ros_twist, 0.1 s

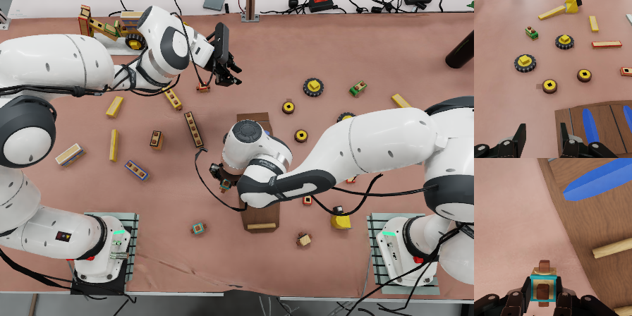R 176 90 93, -13 20 -97, -35 -93 -14, 31. L 517 48 228, 0 -67 -74, -100 1 0, 44. Camera -49 27 1057, 31 3 -95, 0 -100 -3

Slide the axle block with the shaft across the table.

right_twist: {linear: {x: -0.065, y: 0.067, z: -0.027}, angular: {x: -0.26, y: -0.24, z: 0.60}}
right_gripper: {position: 0.000}
left_twist: {linear: {x: 0.000, y: 0.000, z: 0.000}, angular: {x: 0.00, y: 0.00, z: 0.00}}
left_gripper: {position: 0.044}
